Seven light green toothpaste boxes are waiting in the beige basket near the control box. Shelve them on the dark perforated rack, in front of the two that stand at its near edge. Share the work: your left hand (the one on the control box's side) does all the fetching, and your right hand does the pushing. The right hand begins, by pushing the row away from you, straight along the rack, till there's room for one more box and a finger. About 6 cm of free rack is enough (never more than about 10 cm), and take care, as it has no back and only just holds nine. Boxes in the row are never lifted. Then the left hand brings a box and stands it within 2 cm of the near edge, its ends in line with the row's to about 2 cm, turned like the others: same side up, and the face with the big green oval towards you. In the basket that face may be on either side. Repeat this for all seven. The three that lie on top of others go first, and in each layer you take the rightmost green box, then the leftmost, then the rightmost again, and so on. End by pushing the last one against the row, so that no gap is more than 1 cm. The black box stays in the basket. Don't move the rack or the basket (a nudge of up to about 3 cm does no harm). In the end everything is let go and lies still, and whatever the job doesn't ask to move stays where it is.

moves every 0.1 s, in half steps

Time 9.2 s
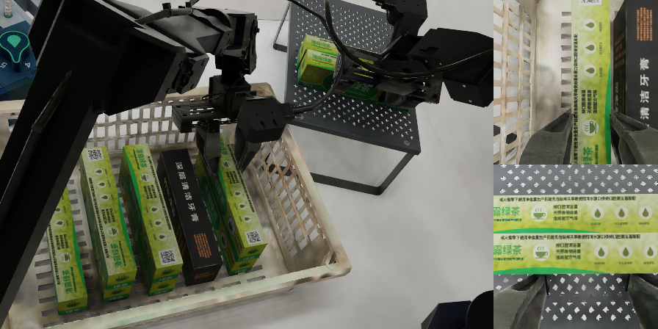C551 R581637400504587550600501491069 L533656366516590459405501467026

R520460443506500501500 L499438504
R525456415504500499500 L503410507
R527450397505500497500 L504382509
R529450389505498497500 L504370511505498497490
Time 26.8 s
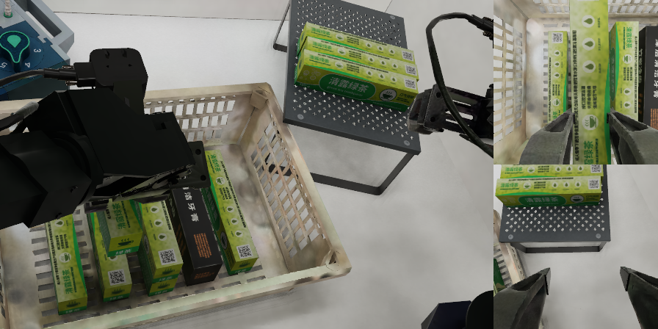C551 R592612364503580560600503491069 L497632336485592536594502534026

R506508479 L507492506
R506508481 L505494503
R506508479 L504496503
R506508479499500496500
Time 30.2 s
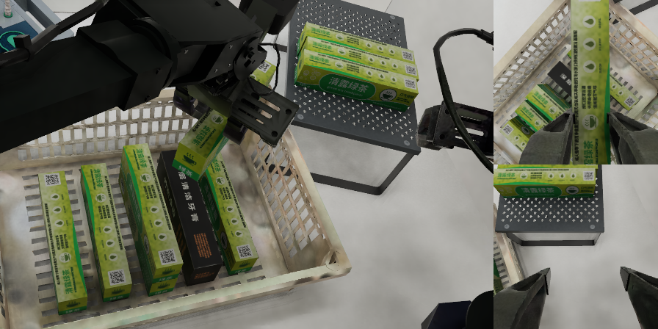C551 R593612359505580560600500492069 L523617355517592535587503450026

L556494544501538494490
L558496545501538494490
L558498545499538494490
L559496543499538494490
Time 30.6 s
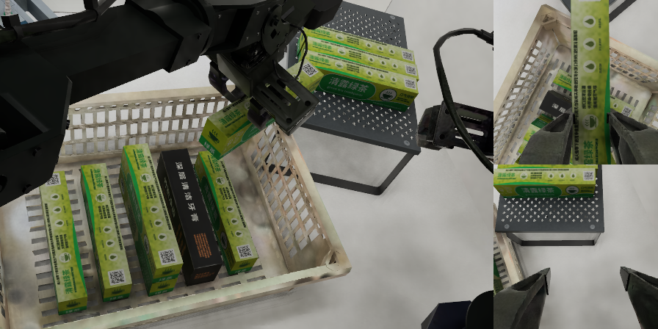C551 R593612359505580560600500492069 L531618362525592530572503431026

L557494542499538494490
L557492542499538496490
L557494542499536496490
L559492543499538494490
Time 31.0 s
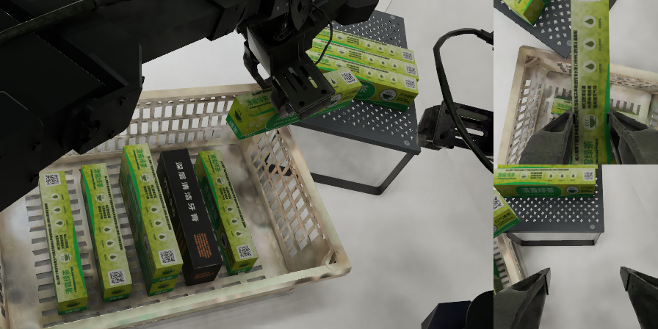C551 R593612359505580560600500492069 L542619370532593520548502413026

L557492542499538494490
L556490544499538494490
L557490542499538494490
L557488540499538494490
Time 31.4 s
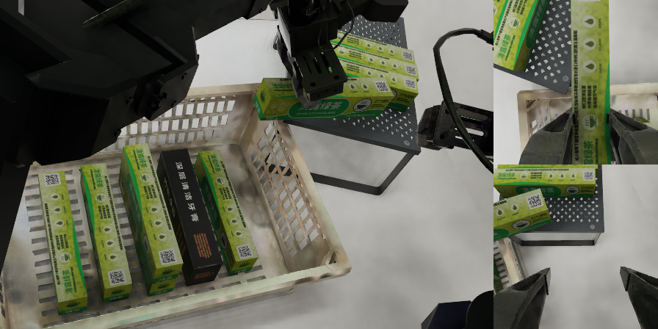C551 R593612359505580560600500492069 L552621378537593510524501403026

L557486540499538494490
L563494539499538494490
L567502540499536494490
L556498528501526494490
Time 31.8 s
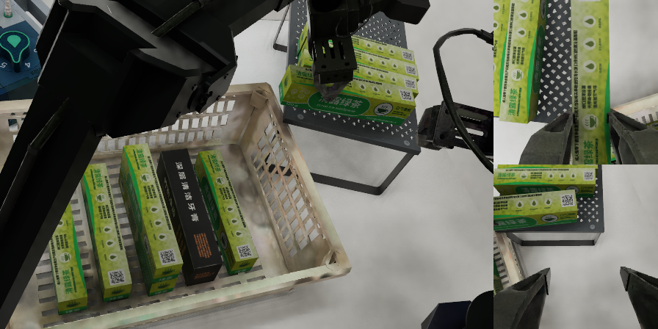C551 R593612359505580560600500492069 L560623385538593501503500400026

L552504517501516494490
L551506508501510494490
L550508504501508494490
L545502501501506494490
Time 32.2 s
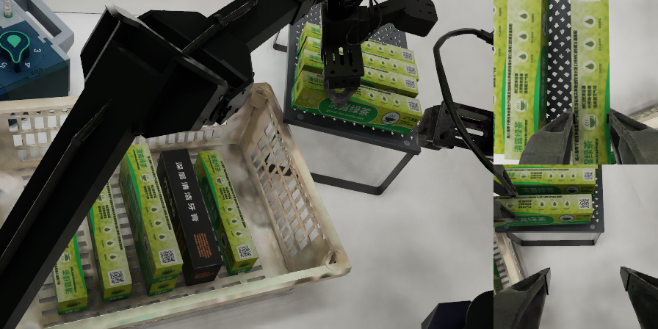C551 R593612359505580560600500492069 L567630389537593498495499400026

L531500498501504494490
L519496496502502492490
L513492495502502492490
L509490494501500494490
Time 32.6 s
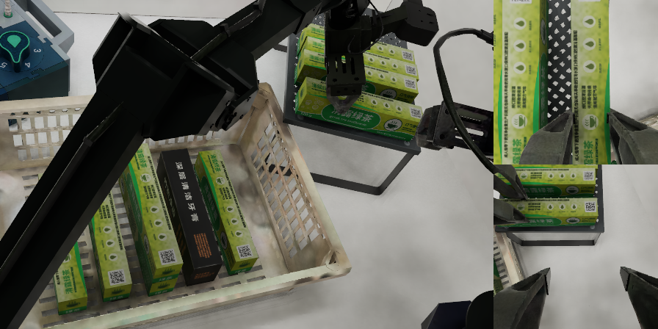C551 R593612359505580560600500492069 L569633389538592498494500400026

L507494493
L507496493
L508496491
L508496491
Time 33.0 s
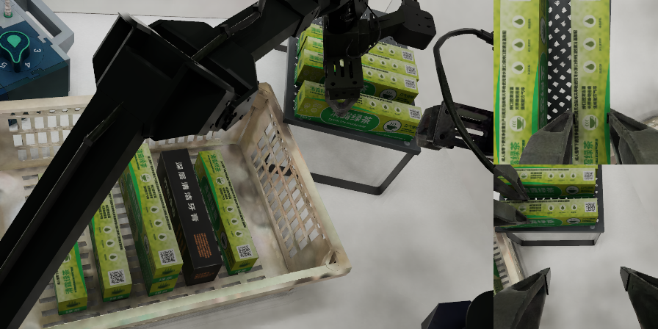C551 R593612359505580560600500492069 L570634390538592498494501400026

L506498491
L506496491
L506496491
L506496491
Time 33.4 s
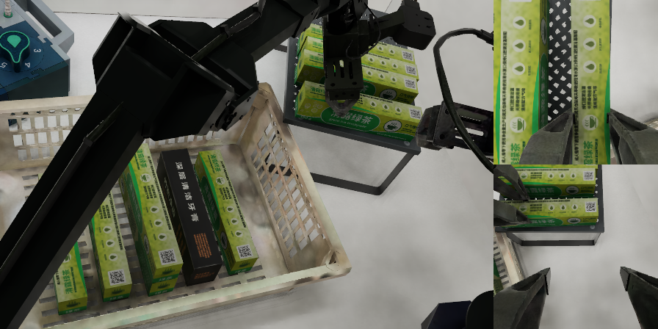C551 R593612359505580560600500492069 L570634390539592499494501400026

L506496491
L506496491
L506496491
L504496491
L504494491
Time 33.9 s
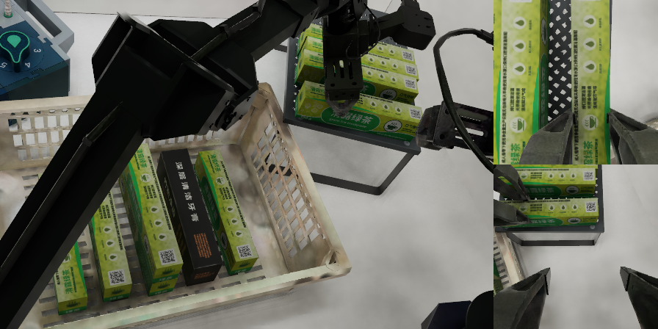C551 R593612359505580560600500492069 L570634390539592499494501400026

L506494493
L504496491
L504496491
L506494493
L506496493
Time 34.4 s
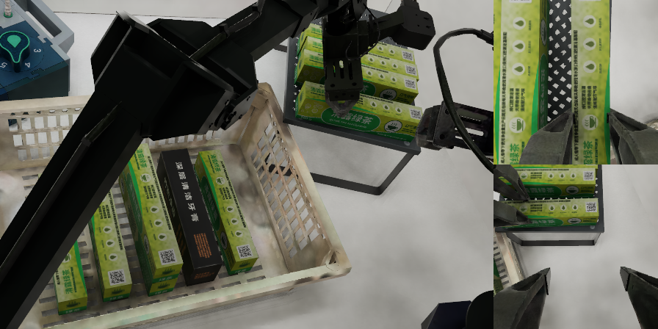C551 R593612359505580560600500492069 L570634390540592499494501400026

L504496493
L503496495
L503496496
L503496496
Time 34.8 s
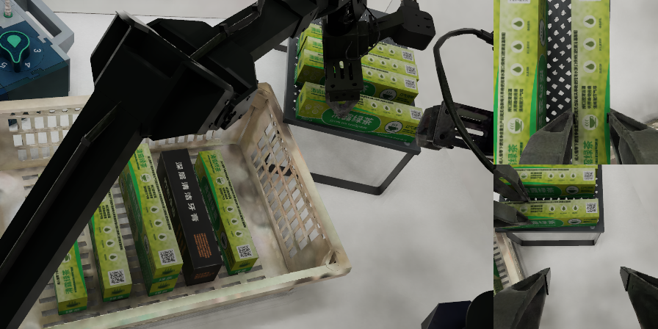C551 R593612359505580560600500492069 L570634389540592498494501400026

L503496496
L503498496
L502496498
L502496500
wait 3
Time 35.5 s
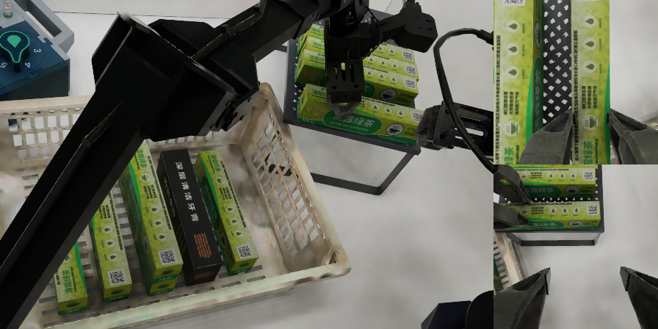C551 R593612359505580560600500492069 L571634388540592498494500400026

L499498504
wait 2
L500500502500500498524
L500500502500500498524
L497498504500500500520
L495498505
